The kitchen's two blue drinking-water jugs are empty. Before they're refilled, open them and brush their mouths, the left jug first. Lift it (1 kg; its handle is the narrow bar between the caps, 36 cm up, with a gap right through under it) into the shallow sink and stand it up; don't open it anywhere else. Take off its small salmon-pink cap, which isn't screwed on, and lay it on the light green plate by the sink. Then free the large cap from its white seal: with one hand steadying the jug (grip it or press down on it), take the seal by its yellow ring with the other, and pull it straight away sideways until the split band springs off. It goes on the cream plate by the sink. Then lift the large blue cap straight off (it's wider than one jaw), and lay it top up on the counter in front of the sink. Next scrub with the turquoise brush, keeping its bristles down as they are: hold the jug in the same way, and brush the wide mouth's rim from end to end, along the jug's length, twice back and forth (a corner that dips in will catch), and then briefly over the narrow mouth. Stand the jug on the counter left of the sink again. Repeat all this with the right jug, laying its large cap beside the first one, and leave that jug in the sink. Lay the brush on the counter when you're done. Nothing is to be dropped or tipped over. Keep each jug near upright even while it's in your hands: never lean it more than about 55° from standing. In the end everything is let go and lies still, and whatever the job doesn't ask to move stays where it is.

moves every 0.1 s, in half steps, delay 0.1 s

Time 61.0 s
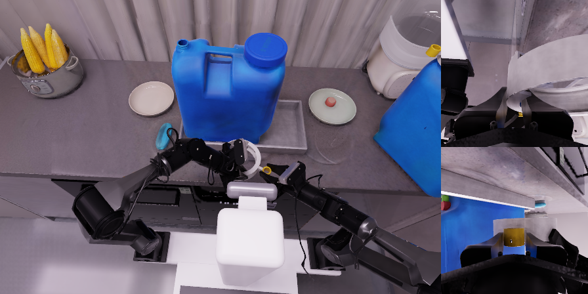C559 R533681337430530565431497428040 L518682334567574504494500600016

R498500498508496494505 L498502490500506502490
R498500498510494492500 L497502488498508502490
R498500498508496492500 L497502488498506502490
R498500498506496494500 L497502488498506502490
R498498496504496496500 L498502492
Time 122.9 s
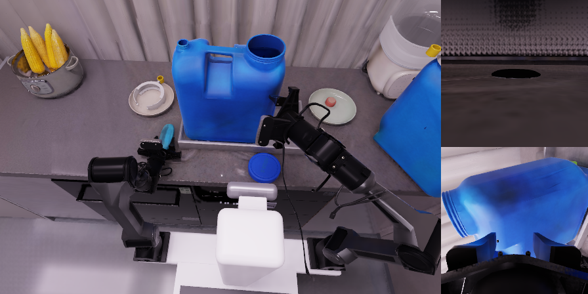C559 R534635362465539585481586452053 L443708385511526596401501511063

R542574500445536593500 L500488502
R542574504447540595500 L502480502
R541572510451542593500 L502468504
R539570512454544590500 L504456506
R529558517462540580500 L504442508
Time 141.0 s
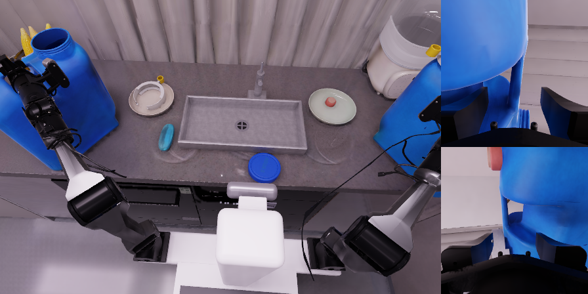C559 R662621350575521563483598487061 L359620382435510575490401505061

R504478496504502494500 L569518430492502496500
R504480496504500494500 L571520430492502494500
R504482498 L559524441492502494500
R502488498 L550530455490502495500
R500494500 L531536474490502493500
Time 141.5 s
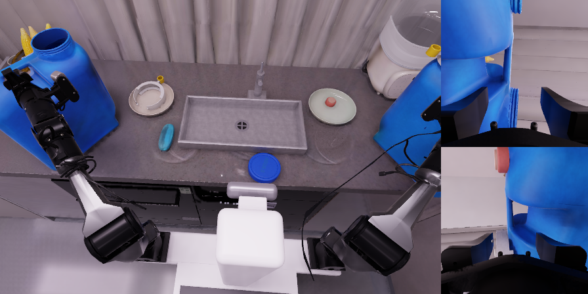C559 R662619349576519562486598488061 L373614366435507576492400503061

L519542489488502493500
L504546506488502493500
L497548516486502493500
L491550522486502493500
L491550524486502493500
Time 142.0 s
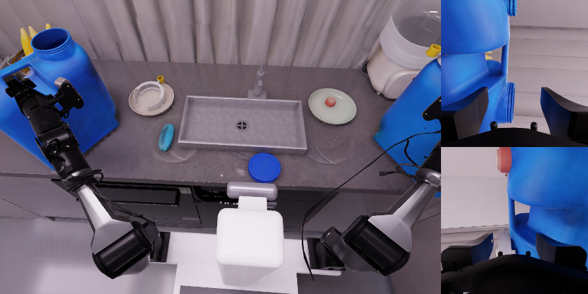C559 R662618349576518563486598489061 L377613360435506576492400502061

L491548524488502493500
L491548524488502493500
L489544521488500493500
L491534516490500495500
L493520510494500496500
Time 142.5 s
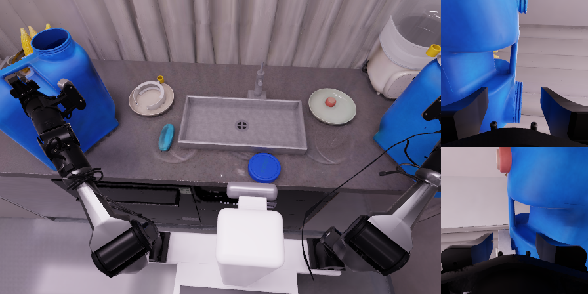C559 R662618349576518563486598489061 L377617362436511576490401506061

L496508504
hold
hold
hold
R504500502 L512500503504502496492
R506502506 L524504507505506490492
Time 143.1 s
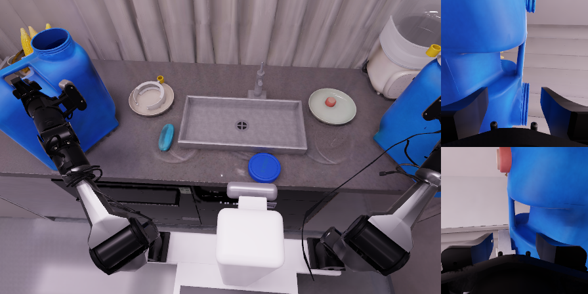C559 R662618349576518563486598489061 L377619363436514576489401508059

R515502511 L553516515511512477500
R521502517 L575522520514518467500
R531502524 L609532525520524451500
R538500530 L632536527521528441500
R544500536 L649544525519532433500
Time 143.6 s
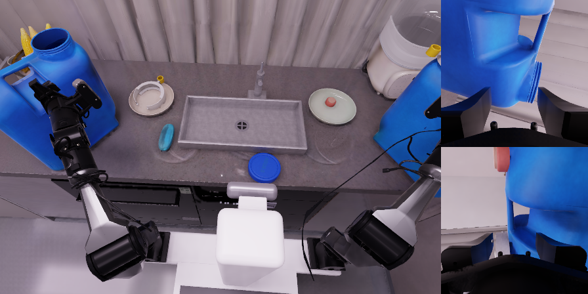C559 R666620352576519563485598488061 L390625369448520583470405504053

R548500540502502498500 L657548522514534427500
R550500540 L661550516508534425500
R552500539 L661552512502534424500
R546498536 L662554502496532426500
R542496530 L662556498490530426500
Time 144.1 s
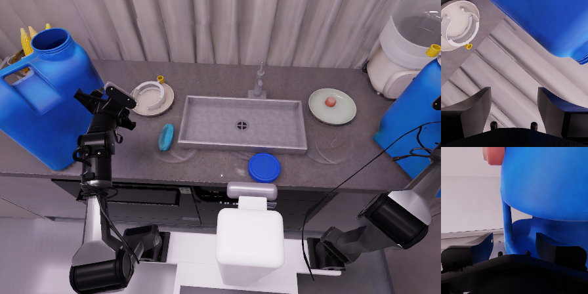C559 R678624362576520562484598488061 L426636374486533593426433513053

R531494522 L662556488484528429500
R525490517 L659558484479528431500
R514486509 L655556474475526437500
R508482506 L651556470471524441500
R502478500 L629552470472520451500
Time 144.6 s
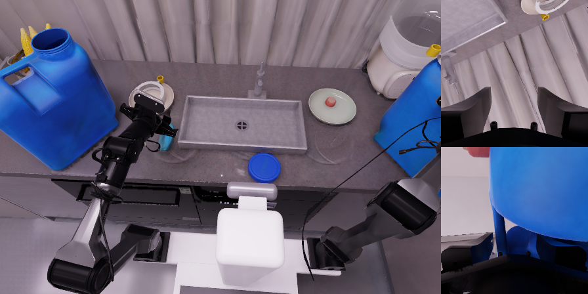C559 R684626367576520562484598488061 L459647370522543588410475535053

R500480498 L609548473472516459500
R498482498504500498460 L577536480479512471500
R496482498504500498460 L555526485485508481500
R496476496504500496460 L532514494492504490500
R496474496504500498471 L518506499496502494500
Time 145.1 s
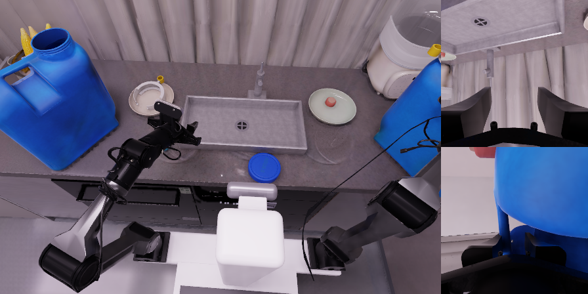C559 R685624367576518562486598489019 L475654365538549578410499544053

R496470496502500498482 L506504504
R494454494504500496482 L504502504
R490434493506500494482 L502502504
R488414491510500492490 L502500504
R481400487511498489490
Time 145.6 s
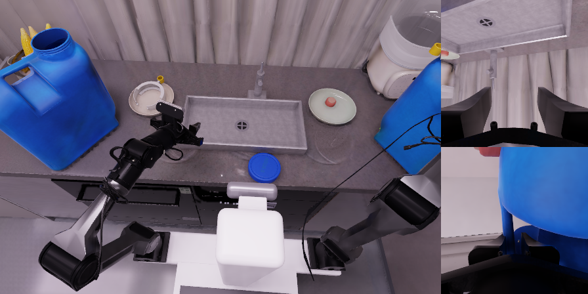C559 R687624369576520562484598489019 L476654365539549578410501544053

R475384483513498487490
R469376480517498485490
R465370478519498481490
R463370476521498477490
R461368474521498475490
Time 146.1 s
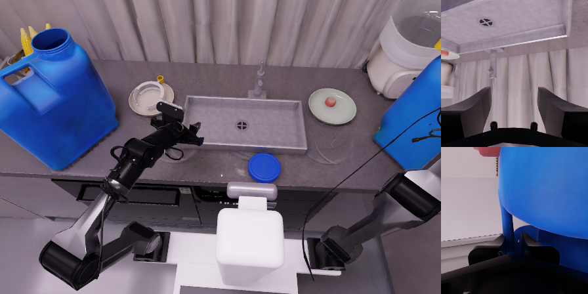C559 R689623370575526561478596486019 L476655365539549578410501544053

R461368474523498475490
R459368472523498475490
R459370472523498473490
R459370472523498473490
R459370472525498473490
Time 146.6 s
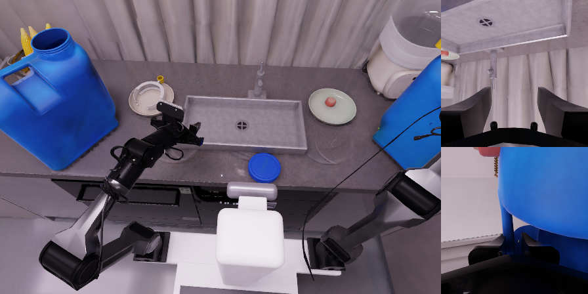C559 R689622370575528561477596485019 L476655365539549578410501544053

R459370472525498473490
R461376474523498473490
R463386476521498475490
R471408481519498479490
R484442491513500487490
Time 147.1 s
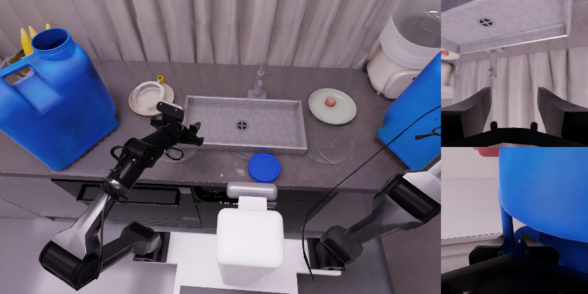C559 R686612368576519562484598490018 L476655365539549578410501544053

R498480500506500494490
R508512508
R510524507
R510524507
R508518506
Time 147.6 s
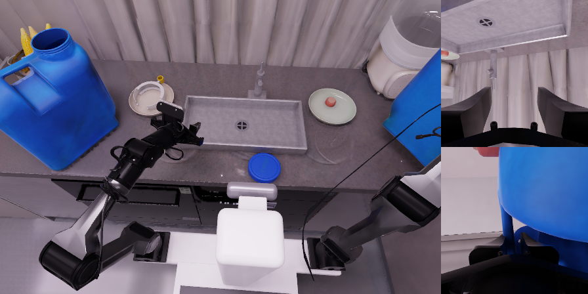C559 R684605367577511563489599496018 L476655365539549578410501544053

R506510504
hold
R500496498
R498494496
R498494498
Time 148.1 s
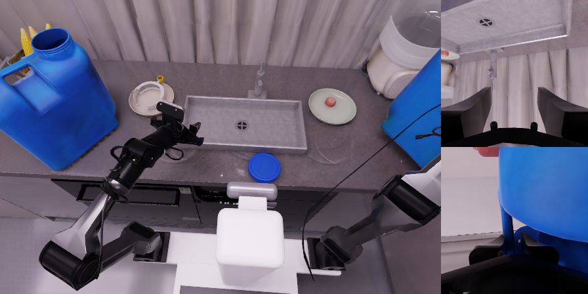C559 R685607368576513563487599494018 L476655365539549578410501544053

R498494498
R498494498
R498494498
R498494498
R498494498
R498494498
R490496500502498500490
R484498503502496500490
R472496505500494500490
R464498510500490500490
R449498515500486500490
R439500519500484502490
R423500524500480502490
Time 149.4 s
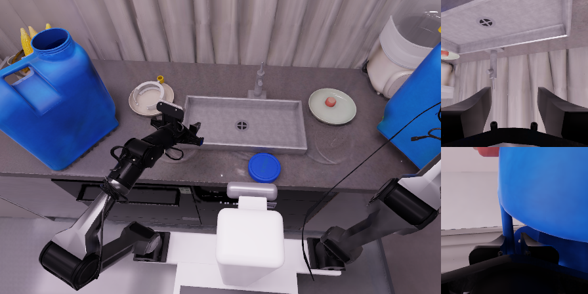C559 R678606368573513567489599493018 L476655365539549578410501544053

R415500528500478504490
R401504531500474504490
R394506533500472504490
R382512536498470504490
R374514538498468504490
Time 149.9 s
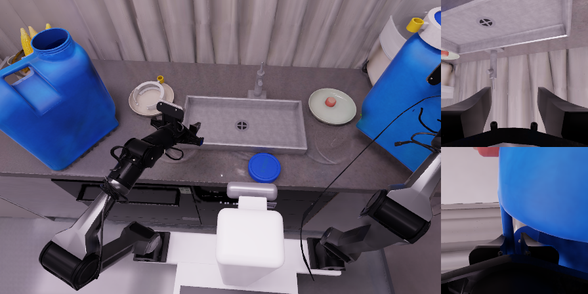C559 R656602373561511579492599493018 L476655365539549578410501544053

R368516541496466506490
R368518541496466506490
R372522542494466506490
R374524544492466504490
R376528548492466504490
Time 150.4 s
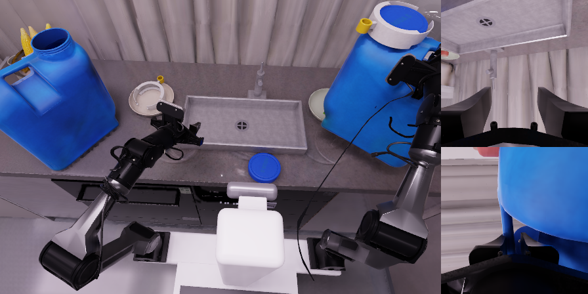C559 R628600377541509591493600493018 L476655365539549578410501544053

R378532550490468504490
R379534554490470502490
R377534556490470502490
R377532558490470500490
R375530560492470500490
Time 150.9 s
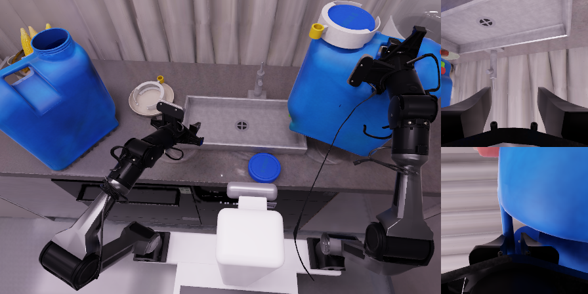C559 R599599382517509598494600492018 L476654365539549578410501544053

R373530564492472500490
R371530567492474498490
R369528569492478496490
R369526567492480496490
R371526565492484496490
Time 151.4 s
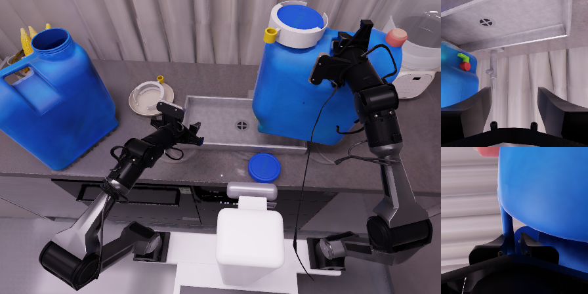C559 R570599390495509599495599491018 L476654365539549578410501544053

R375528560492486496490
R385530556492492494490
R392532549492496494490
R408532541494500492490
R422530534496502492490
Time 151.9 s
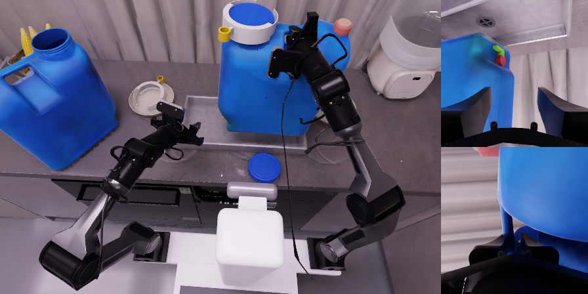C559 R540602399480511597495599488018 L476654365539549578410501544053

R439526529496506492490
R453522524498510492490
R469518520498512492490
R483516517498514492490
R499514514498514492490
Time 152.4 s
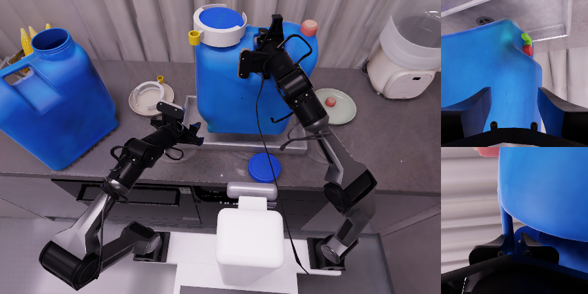C559 R525605402478512597495599487018 L476654365539549578410501544053

R509512512498514492490
R520508509500514492490
R526504507500514492490
R530500504500514492490
R530500504500514490490
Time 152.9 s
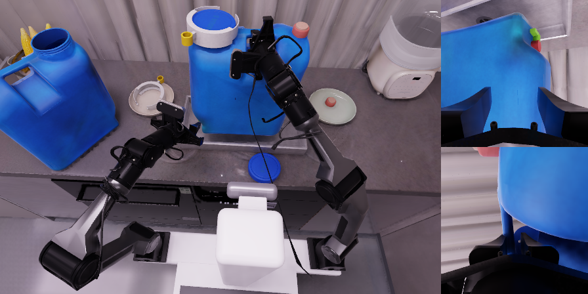C559 R521607403478513597495599486018 L476654365539549578410501544053

R530500504500514490490
R530502502500512490490
R526502503500512492490
R520502503502508494490
R512502501500504496490
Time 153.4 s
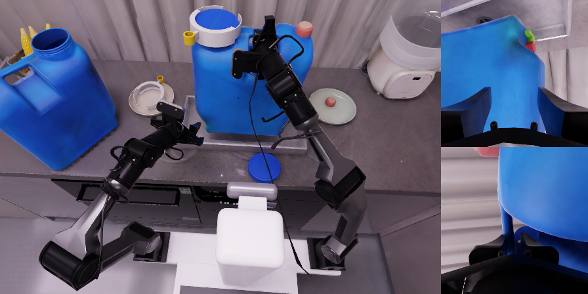C559 R524607403482513598497599486018 L476654365539549578410501544053

R506500500
hold
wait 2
R502504500
R502508500
R502518502
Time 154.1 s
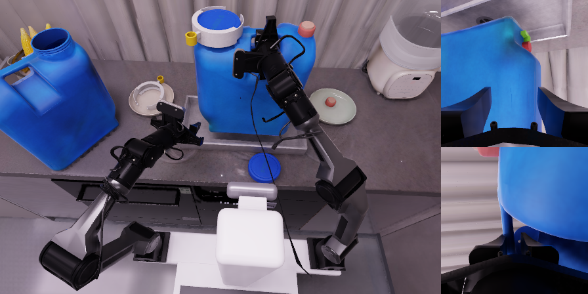C559 R525607403484514598499599486018 L476654365539549578410501544053

R498526504500502498490
R498532504
R498536504
R498540500
R498542498500500500490
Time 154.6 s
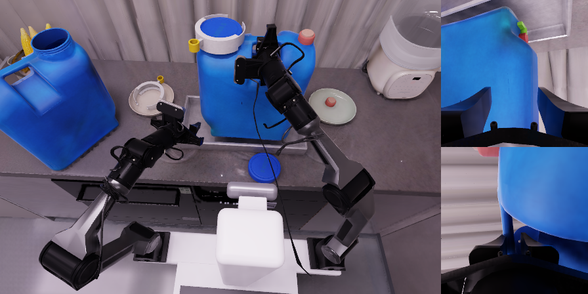C559 R526614403485515598499599485018 L476654365539549578410501544053

R500542498
R502540498
R502534498
R504530500
R506530504
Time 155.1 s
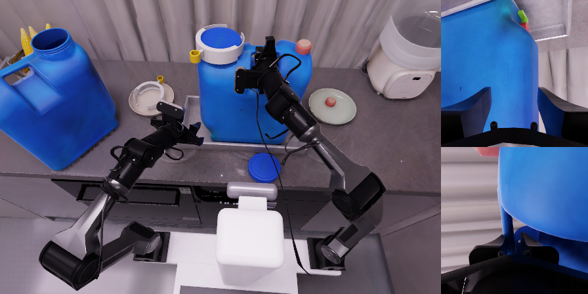C559 R526620402483513598498599487018 L476654365539549578410501544053

R506532506494506498490
R506532506492506500490
R508532508492508500490
R508532508492508500490
R508532510490508500490
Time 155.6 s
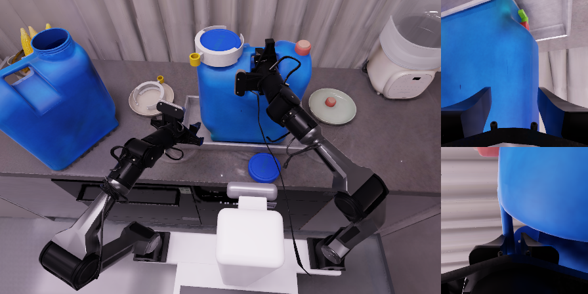C559 R526620401482511598499599488018 L476654365539549578410501544053

R508532510490508500490
R508532510490508500490
R508532510490508500540
R508532510492508500540
R508532510492508498537
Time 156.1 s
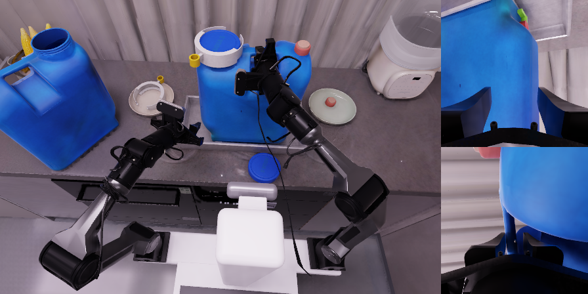C559 R526618401481509598495599490044 L476654365539549578410501544053

R509542512490510493517
R505552516487508489500
R503554516487508489500
R499550514487504489500
R495544512490502493500
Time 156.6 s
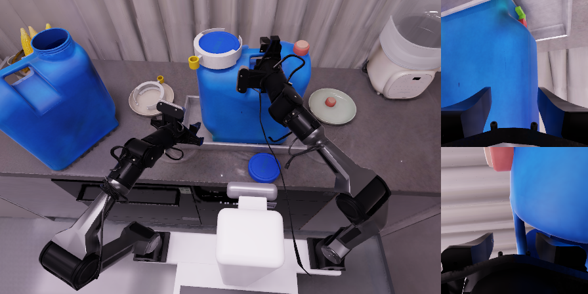C559 R528617401484509598495599490061 L476654365539549578410501544053

R494536500492500494500
R497524486494500498500
R500510462
R503506442496500500500
R508500416
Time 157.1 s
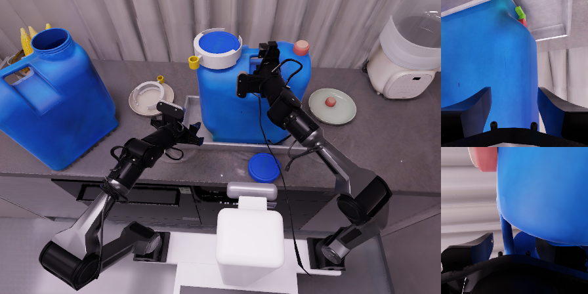C559 R528622397485514598498599486061 L476654365539549578410501544053

R513488397
R525472391500502506511
R533466394501504512511
R542468420493506526506
R547474444488508537500
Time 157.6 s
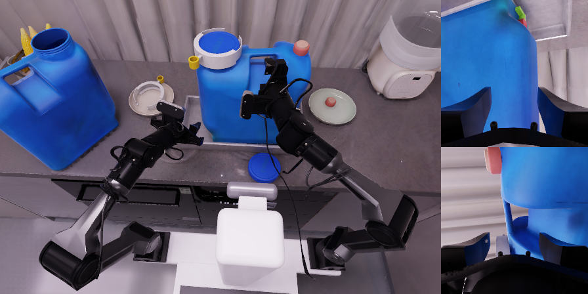C559 R531617376483514598492598484071 L476654365539549578410501544053

R551476473479510553500
R550474494473510567500
R553468517470512584500
R556466529471512594500
R550472538471514598500
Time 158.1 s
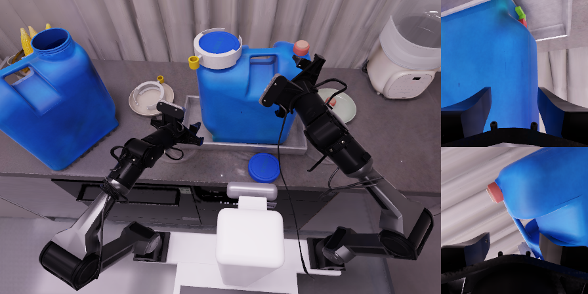C559 R543610373485523596452584473071 L476654365539549578410501544053

R542480544471512600500
R533488550471512596500
R527494555473510593500
R519496551478506581500
R514494545482504571500
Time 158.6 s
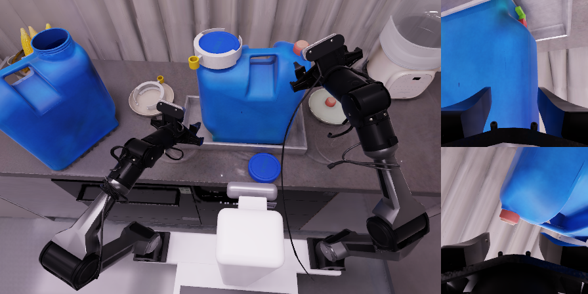C559 R557606381482533593408526473071 L476654365539549578410501544053

R504492536489500555500
R498490530494498542500
R489490523499496528500
R485488519503496518500
R483488517505496514500
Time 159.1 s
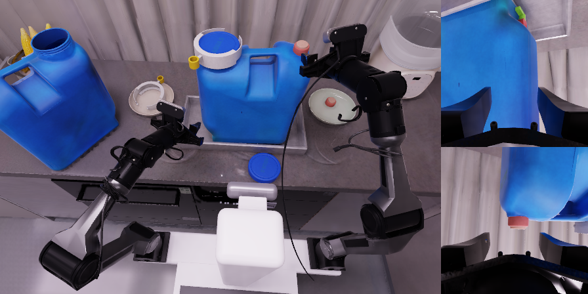C559 R560607384478536591403504475071 L476654365539549578410501544053

R481486515507496512500
R481488515507494512500
R481488515506494510500
R485488513506496510500
R491490510504498506500
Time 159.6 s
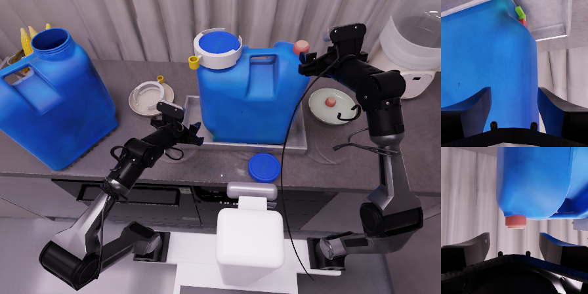C559 R559607385476535591403501474071 L476654365539549578410501544053

R496490504
R498492500
R500494498
hold
hold
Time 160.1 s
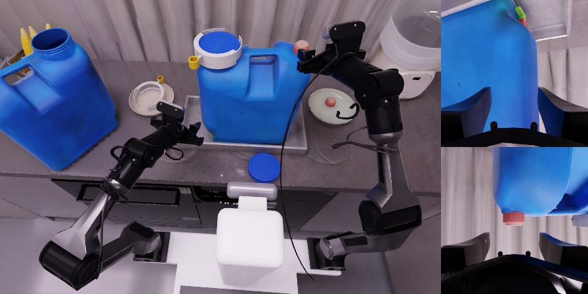C559 R558605386475533591404500474071 L476654365539549578410501544053

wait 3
R500504504
R498506508
R497510516
R495512522502500500500
R492516530
R490520535
R488526543500500500500
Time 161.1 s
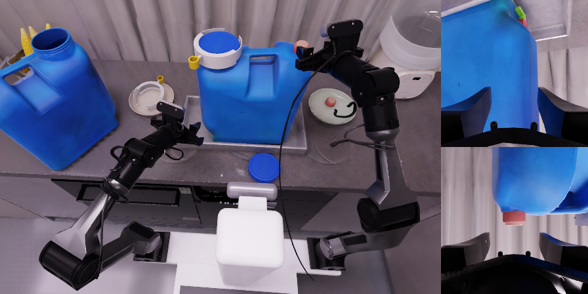C559 R557606389475531592403499474071 L476654365539549578410501544053

R486528545
R486524543500498500500
R486518537
R487506527
R491498520
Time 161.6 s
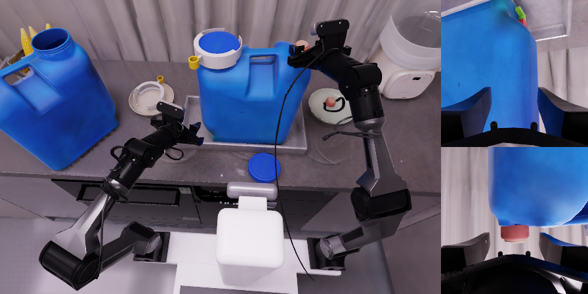C559 R555612399475532591403498474071 L476654365539549578410501544053

R493492510
R494492504
R496490498
R496488494
R498488492504500500460
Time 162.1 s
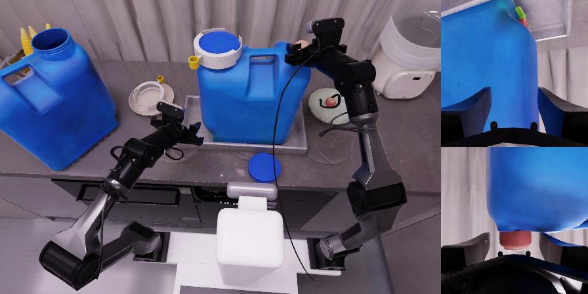C559 R554613402475533591403498474071 L476654365539549578410501544053

R498486492504500500460
R498488492504500500460
R498490492504498500460
R500490494504500500460
R500490494504500500460
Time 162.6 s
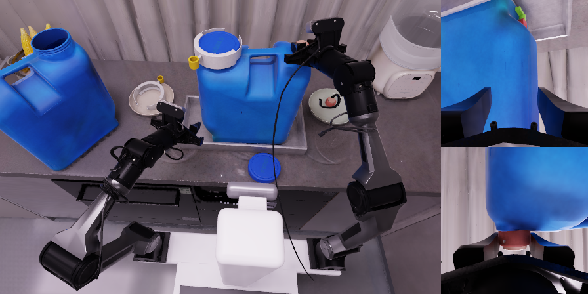C559 R554613402475532591404498474042 L476654365539549578410501544053

R502478494
R502470494
R502458494
R502456496
R502478500
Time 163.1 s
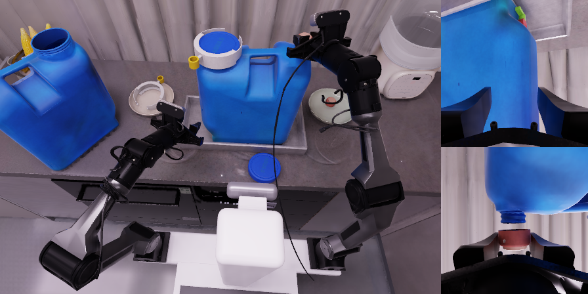C559 R554605401474527593404499473042 L476654365539549578410501544053

R502504506492500496490
R515522511490504497490
R527526517490508497490
R557532523490514497490
R583536528490520497490
